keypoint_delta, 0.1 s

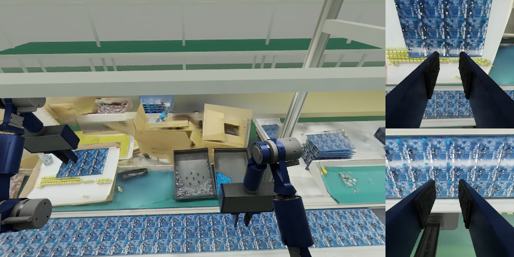R 152 598 305, 0 100 0, 100 0 4, 29. L -477 513 503, 4 97 24, 100 -6 6, 26. Base. Camera 687, 0 59 81, 100 1 0

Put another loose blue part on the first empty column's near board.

done
